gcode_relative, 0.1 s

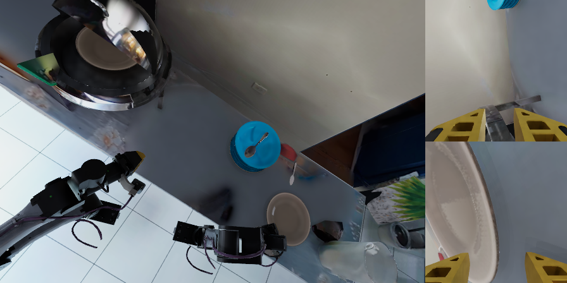R 106 -552 30, 41 -58 -70, -39 59 -71, 40. L 186 90 279, 75 -57 -32, -26 19 -95, 18. Camera -4 0 988, 42 -17 -89, 23 -93 28

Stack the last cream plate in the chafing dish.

T1 G91 G1 X2.1 Y-5.2 Z-2.4 A0.0 B0.0 C0.0 S40.4
T2 G91 G1 X0.0 Y0.0 Z0.0 A0.0 B0.0 C0.0 S17.9
